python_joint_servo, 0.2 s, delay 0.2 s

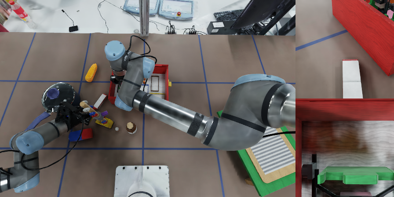R joints 32 -17 45 -77 111 69, 551 98 55, 2 0 -100, -5 -100 0, 49. L joints -16 -90 -99 -157 -67 -44, 405 288 50, 61 -36 -71, -51 -86 0, 41. Camera 188 -20 788, 36 -1 -93, 0 -100 1
right.servo_j([0.566, -0.298, 0.781, -1.353, 1.933, 1.201])
right.gripper.move(0.049)
left.servo_j([-0.287, -1.574, -1.719, -2.738, -1.169, -0.774])
left.gripper.move(0.041)

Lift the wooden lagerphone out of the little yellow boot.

right.servo_j([0.583, -0.308, 0.861, -1.429, 1.943, 1.189])
right.gripper.move(0.050)
